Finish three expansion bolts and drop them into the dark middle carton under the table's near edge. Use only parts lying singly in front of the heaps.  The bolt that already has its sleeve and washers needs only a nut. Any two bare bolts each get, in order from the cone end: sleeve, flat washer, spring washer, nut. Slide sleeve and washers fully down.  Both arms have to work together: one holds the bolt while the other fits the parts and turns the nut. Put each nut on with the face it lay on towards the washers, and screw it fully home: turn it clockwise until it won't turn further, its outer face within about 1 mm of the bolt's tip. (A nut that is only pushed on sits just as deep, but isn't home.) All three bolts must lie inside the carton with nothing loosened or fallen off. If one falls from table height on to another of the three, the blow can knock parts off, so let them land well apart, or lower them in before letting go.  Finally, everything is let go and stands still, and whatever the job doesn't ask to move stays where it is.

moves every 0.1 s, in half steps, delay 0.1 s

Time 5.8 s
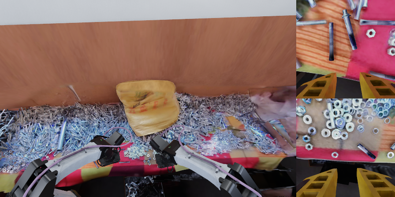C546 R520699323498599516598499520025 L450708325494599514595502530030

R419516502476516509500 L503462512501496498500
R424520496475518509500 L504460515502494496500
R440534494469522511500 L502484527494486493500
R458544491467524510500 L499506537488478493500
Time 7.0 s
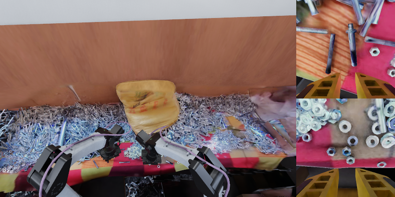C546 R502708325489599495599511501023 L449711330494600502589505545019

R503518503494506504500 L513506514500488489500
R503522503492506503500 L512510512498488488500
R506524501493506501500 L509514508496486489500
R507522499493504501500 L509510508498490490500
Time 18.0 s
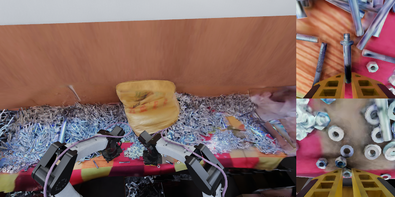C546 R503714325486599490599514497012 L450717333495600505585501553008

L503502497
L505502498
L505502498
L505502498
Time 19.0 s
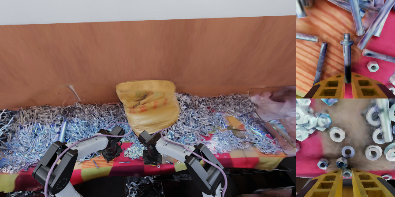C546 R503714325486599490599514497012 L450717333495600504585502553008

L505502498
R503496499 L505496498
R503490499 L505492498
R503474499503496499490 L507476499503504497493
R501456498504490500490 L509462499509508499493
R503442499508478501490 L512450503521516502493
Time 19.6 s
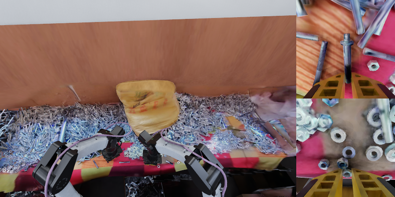C546 R503714326486599491599514497012 L450717332495600503585503553008

R505432498513464501490 L516440509533526505493
R509428493514452502490 L518438523545532506493
R510420491519446502490 L520434545559532505493
R508414492520442504490 L521432559567532505493
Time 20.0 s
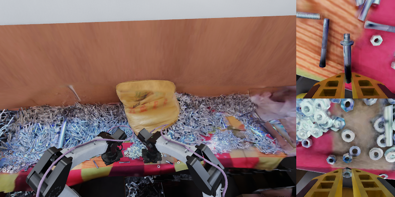C546 R502710327486599492598515511012 L452713326493600505591504541008

R506414492522438505490 L524430567572532505493
R507416490522438505490 L528428573573532503493
R509420489523438503490 L532426577574530501493
R509420489523438503490 L539426577574530499493
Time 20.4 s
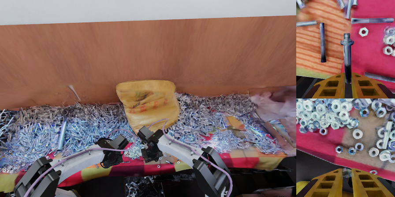C546 R501702327484599497591516538012 L453709325492597522597503523008

R508418491523438503490 L546428576575530497493
R506418492522438505490 L553428575576528496493
R507416490522438505490 L559426575574526495493
R507418490522438505490 L565424576575526493493
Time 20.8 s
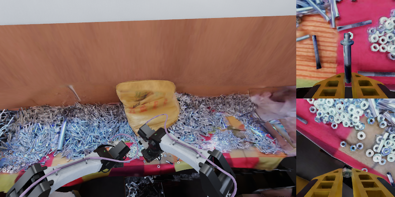C546 R501695327483599500577513562012 L456708326494592540600505505008

R509420489522438505490 L567420577574524490493
R510424498522436505490 L567418572575524488493
R511430505522438505490 L568412570574522486493
R512434512522438505490 L570410569572522483493
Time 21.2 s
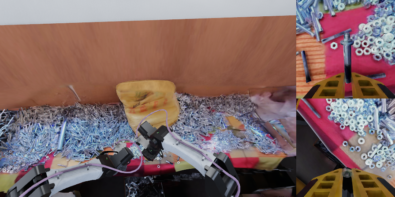C546 R500689327481598504557508582012 L462708328498584555599510487008

R514436517519438506490 L571406567571522481493
R514438519519438506490 L572402566571520481493
R512440518518438508490 L572400561570520480493
R510450513515436504490 L573398559569520477493
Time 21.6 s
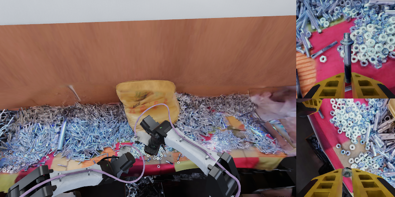C546 R501683332478597508533499594012 L468707331507574567595516472008

R509456510514436504490 L569400558566518478493
R506458511514436504490 L569402553564518477493
R507462509512436503490 L569400551564516477493
R509462510511436505490 L566398548563516475493
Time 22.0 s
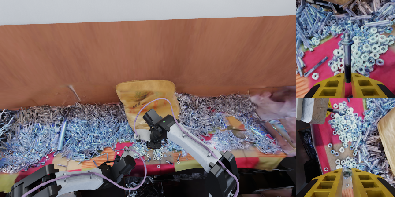C546 R501678337474596510506491599012 L474706333518563575589523460008

R509462508511436505490 L565394547561514474493
R508462506513436506490 L564390545560514471493
R506464502511436505490 L564386543558514471493
R499472491511436505490 L560386539556514470493
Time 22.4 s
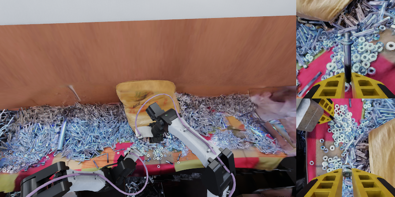C546 R502674342469595510479483596012 L479706335527554580582531451008

R496480483511436505490 L559388536555514469493
R496490470511436505490 L558388533551514467493
R492492468511438505490 L556388531549512467493
R490494467510438507490 L548388529545510465493
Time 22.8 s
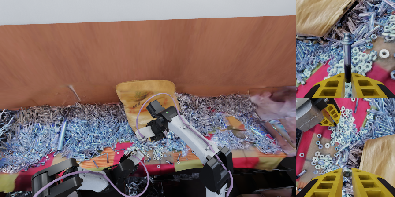C546 R501673342466594508453476585012 L484705336535545582575539446008

R488498467510440507490 L541390526542506463493
R491500470507454505490 L531394524535500463493
R491502470507454505490 L529394523533498464493
R491502470508452506490 L527398524532498466493
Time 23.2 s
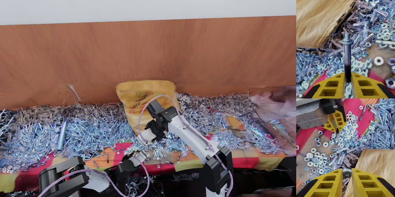C546 R501674341463593506435470570012 L488703337541539582571543444008

R490502472504460506490 L522402525530496465493
R491500470502466505490 L520404524528496466493
R490498472502470505490 L521404522528496466493
R492496473500476504490 L519404521526494465493
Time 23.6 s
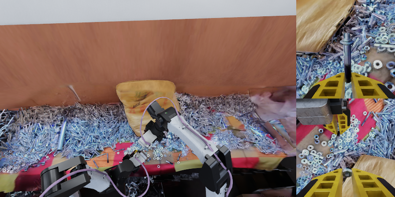C546 R500675341462592504425466557012 L489702337544537582570544443008

R495496472498482504490 L519406521526494465493
R497496472494488504490 L517408522526492465493
R498496473494490504490 L517408522526492465493
R498494473492492503490 L515408522524492465493
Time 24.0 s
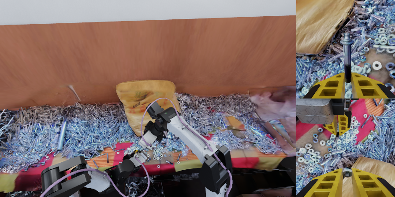C546 R500675340461592504422464552012 L490702337544536582569545443008

R500494474492492503490 L514406523524492465493
R501494477493494501490 L512410523523492466493
R502494479496496500490 L512416518522492470493
R503494484 L511424515518494473493
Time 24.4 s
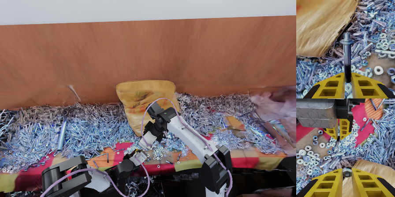C546 R499675339459591502421464550012 L490699338545531584571544445008

R502494490 L512438514515496476493
R503490497 L509456510510498482493
R503488499 L509474504507500488493
R502488501 L504488500502502494493
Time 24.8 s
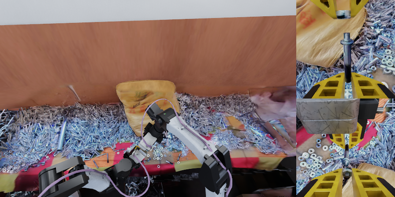C546 R499676337460592499421466550012 L491692339545522587577540450008

R502488501 L503496499
R502492501
R501496503 L503504499
L503504499
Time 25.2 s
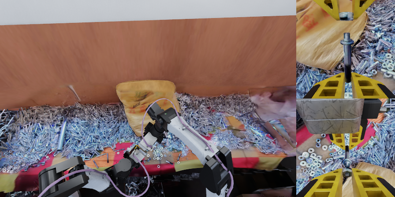C546 R499674337459591500421464549012 L491690340545520587578539451008

L503504499
L503502499
L501502498
hold
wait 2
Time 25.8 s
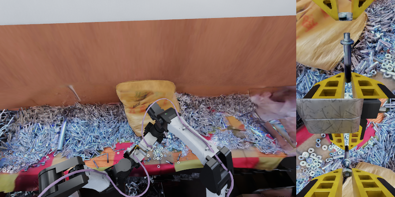C546 R499674337459591500421464549012 L492690340546520587577539450008

L500504500
L500504500
hold
hold
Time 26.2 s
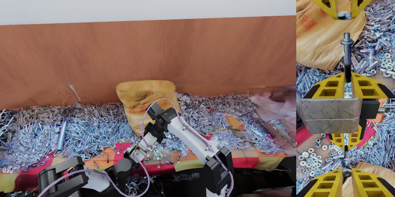C546 R499674337459591500421464549012 L492690339546520586577539450008

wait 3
R499504502
R499506502499500497490
R499510502498500495490
R499512502497498492490
R497516503495498491490
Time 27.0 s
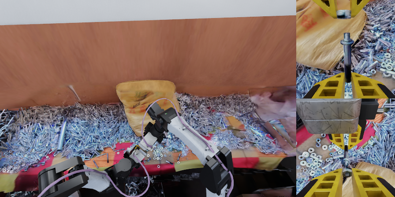C546 R499674337459591501421464549012 L492690340546520586577539450008

R497522501493498491490
R498524499493498491490
R500522496494498493490
R497516497497498497490
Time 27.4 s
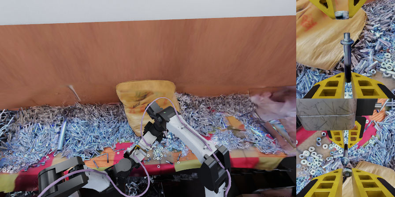C546 R499674338461592500420467550012 L492690340546520586577539450008

R497516497
R497516497
R497516497
R499514497
R501514498
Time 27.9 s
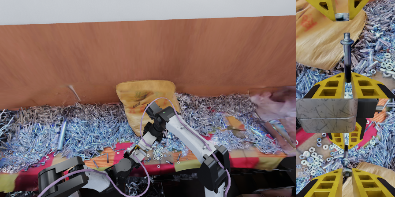C546 R499675338462592499420467550012 L492690340546520586577539450008

R503510499
R502506501
hold
hold
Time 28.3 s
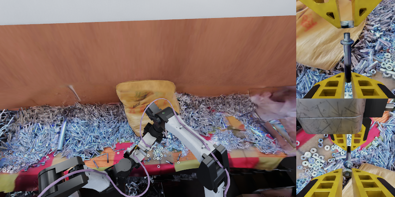C546 R499676337463593498419469550012 L492690340546520586577539450008

hold
R497504501
R497510503
R495512502
R492512503
R492506503
R494504499
